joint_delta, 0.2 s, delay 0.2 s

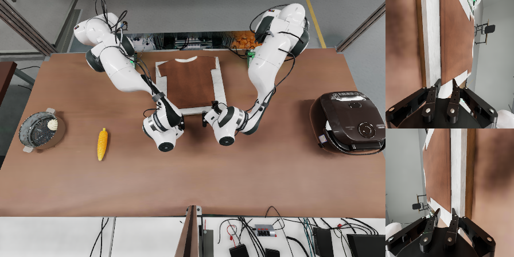R joints 29 58 4 -58 20 67 -63, 401 -140 118, -81 -8 -58, 58 6 -81, 36. L joints -28 47 -5 -80 -26 81 59, 373 139 121, -81 -8 -57, -57 -6 82, 36. Camera 853 20 1052, -33 -1 -94, 0 100 -1

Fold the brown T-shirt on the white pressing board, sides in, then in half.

R527303467273493668551501 L478339513344520636430501
